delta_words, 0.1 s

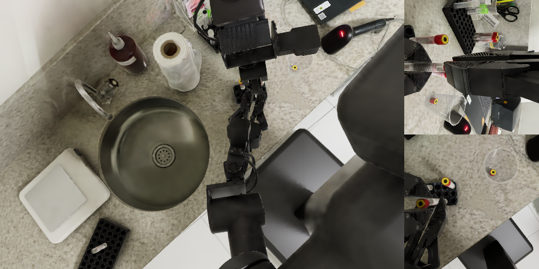R 41 730 239, 10 99 -2, 12 -3 -99, 15. L 46 798 238, 25 34 91, 97 -11 -23, 12. Camera 873, -13 98 15, 99 13 0

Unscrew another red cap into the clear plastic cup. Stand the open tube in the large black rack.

R right 2 up 12 away 4 tipaway 0 close 15 L left 4 up 12 near 4 tipaway 0 close 12
